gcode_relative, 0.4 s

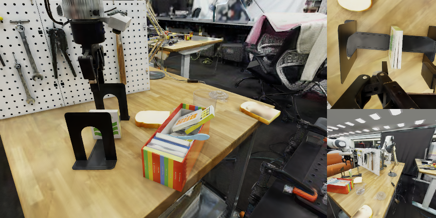R 632 323 195, 0 0 -100, -77 64 0, 55. Camera 132 528 392, 65 -59 -48, -68 -74 -1

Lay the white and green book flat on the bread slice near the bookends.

G91 G1 X5.0 Y3.3 Z-54.8 A-0.2 B-0.2 C1.1 S55.1
